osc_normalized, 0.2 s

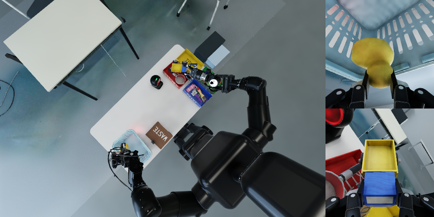R 549 -345 168, 91 17 -38, 40 -55 73, 47. L 435 447 188, 32 39 -87, -77 64 1, 33. Camera 385 66 1047, 7 -7 -100, -71 -71 0

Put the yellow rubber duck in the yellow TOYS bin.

[0.017, -0.094, -0.008, 0.148, 0.049, -0.190, 0.97, 0.001, -0.002, -0.004, 0.000, 0.000, 0.000, 1.00]
